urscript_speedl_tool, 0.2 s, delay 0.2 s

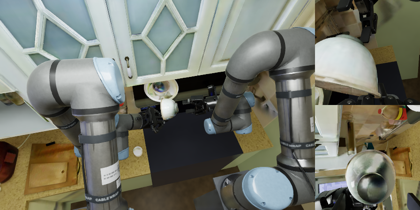R 139 778 476, -95 32 5, 32 95 -2, 88. L 42 828 430, 78 53 33, 22 26 -94, 11. Camera 1561, 0 85 53, 100 0 0

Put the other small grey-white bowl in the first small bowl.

speedl(in_tool([0.000, 0.000, 0.000, 0.00, 0.00, 0.00]), a=5) # right
rq_move(0) # right
speedl(in_tool([-0.005, -0.005, 0.003, 0.01, -0.02, 0.04]), a=5) # left
rq_move(255) # left
